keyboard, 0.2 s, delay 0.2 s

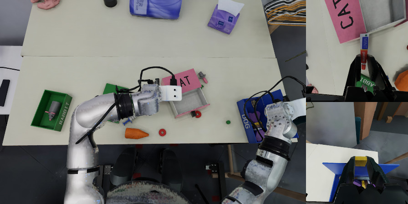R 509 555 127, 79 59 14, 17 0 -98, 24. L 38 605 197, 21 95 25, 5 24 -97, 14. Camera 691, 3 96 27, 100 -3 0

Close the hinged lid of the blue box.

R> a10 r3 s2 i1 l5 x2 L> d11 r6 q2 l2 x14
